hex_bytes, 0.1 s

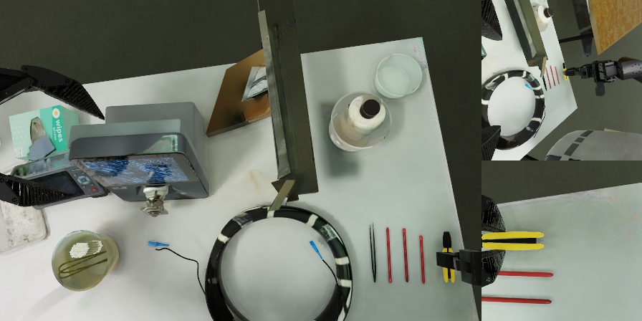R 382 810 -89, -1 100 1, -100 -1 0, 19. L -205 423 66, 78 55 -29, -35 0 -94, 92. Camera 840, -7 99 15, 100 7 0

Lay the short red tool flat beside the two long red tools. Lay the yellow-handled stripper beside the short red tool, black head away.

7FB8048317FB7FD807FFF800800800800800800000
